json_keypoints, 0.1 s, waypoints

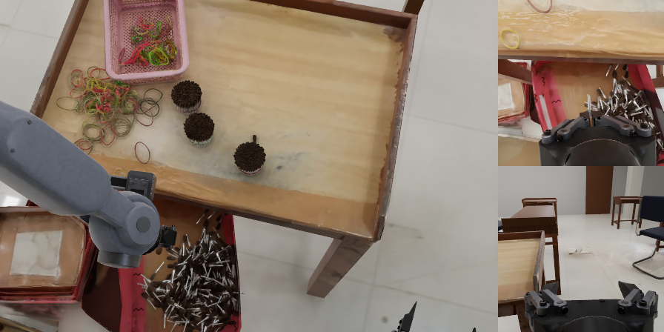R 416 -213 305, 95 14 -29, 15 -99 2, 90. L 304 267 120, 19 9 -98, 45 -89 1, 5. Camera 144 -44 1193, 33 22 -92, 56 -83 0
{"right": {"points": [302.7, -229.8, 340.8, 407.9, -159.0, 304.6, 424.4, -267.5, 306.4]}, "left": {"points": [280.4, 256.2, 236.8, 309.1, 255.9, 119.6, 298.0, 277.8, 119.4]}}

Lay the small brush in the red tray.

{"left": {"points": [282.3, 257.9, 214.2, 308.2, 259.6, 96.6, 299.0, 277.4, 96.5]}}
